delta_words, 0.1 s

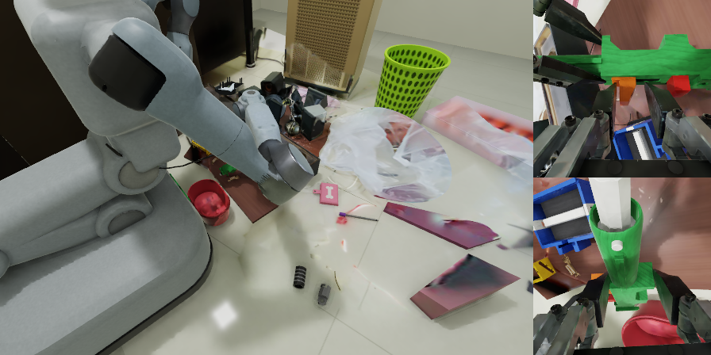R -103 741 808, -19 96 22, 51 29 -81, 43. L -146 751 827, 68 72 -15, -73 64 -23, 27. Camera 893, 0 74 68, 100 0 0

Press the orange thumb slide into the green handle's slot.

R right 12 up 2 near 22 tipaway 7 cw 2 tipright 2 close 43 L left 14 up 23 near 1 tipnear 3 tipleft 1 open 3
